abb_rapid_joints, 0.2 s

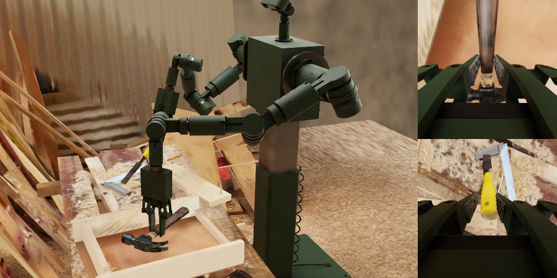R joints 149 -98 45 90 33 -118 -144, 480 -169 178, 29 12 -95, 40 -92 1, 34. L joints -152 -92 132 -33 -35 87 115, 618 351 65, 2 0 -100, -67 74 -2, 28. Camera 941 1742 896, -32 -88 -34, -94 34 0
T_ROB_R: MoveAbsJ [149.3,-98.5,45.5,89.6,32.5,-117.6,-144.0], vmax, fine, tool0;
T_ROB_R: g_MoveTo 33.6;
T_ROB_L: MoveAbsJ [-151.6,-92.2,132.4,-33.5,-35.2,87.2,114.7], vmax, fine, tool0;
T_ROB_L: g_MoveTo 27.8;

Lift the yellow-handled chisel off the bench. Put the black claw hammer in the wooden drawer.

T_ROB_R: MoveAbsJ [149.3,-98.2,45.2,89.7,32.8,-117.4,-143.9], vmax, fine, tool0;
T_ROB_R: g_MoveTo 0.0;
T_ROB_L: MoveAbsJ [-150.9,-93.6,132.5,-29.1,-34.6,83.4,116.0], vmax, fine, tool0;
T_ROB_L: g_MoveTo 0.0;
